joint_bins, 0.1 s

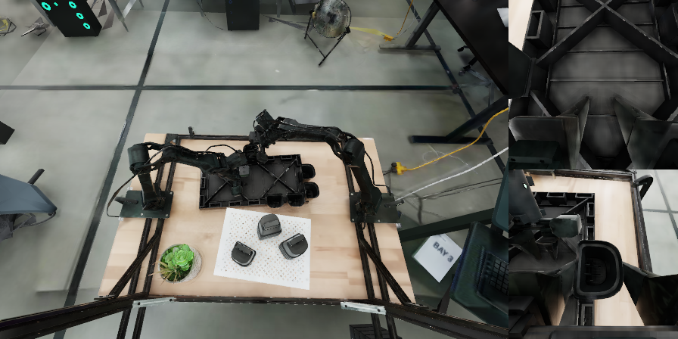R joints -33 131 105 -31 -22 -31, 256 44 83, -5 63 -77, 100 9 0, 61. L joints 23 107 53 -6 6 17, 130 72 16, 7 -51 -86, -100 -7 -4, 35. Camera -257 21 941, 43 1 -90, 2 -100 0

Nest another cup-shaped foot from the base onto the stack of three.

128 127 130 124 128 128 148 128 128 129 127 128 128 116
